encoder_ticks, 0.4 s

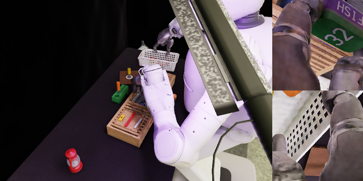R joints 36 -85 40 108 -112 20 -11, 395 -390 115, -1 -12 -99, -100 9 0, 59, tips -56 -60 202, -53 -131 202, -26 -77 96, -5 -81 91, 14 -87 80. L joints 35 -38 37 118 -122 43 -28, 351 24 107, -7 -13 -99, 96 -26 -3, 49, tips -47 67 199, -48 129 199, -22 72 103, -2 75 100, 16 82 88. Camera 82 756 804, 30 -69 -66, -91 -40 1
2461,1085,2506,3276,779,2281,1928,59,-56,-60,202,-53,-131,202,-26,-77,96,-5,-81,91,14,-87,80,2448,1620,2466,3390,659,2538,1733,49,-47,67,199,-48,129,199,-22,72,103,-2,75,100,16,82,88

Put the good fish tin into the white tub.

2461,1085,2506,3276,779,2281,1928,61,-56,-60,202,-53,-131,202,-26,-77,96,-5,-81,91,14,-87,80,2441,1640,2393,3311,571,2479,1749,30,-47,67,199,-47,128,199,-22,72,103,-2,75,100,16,82,88
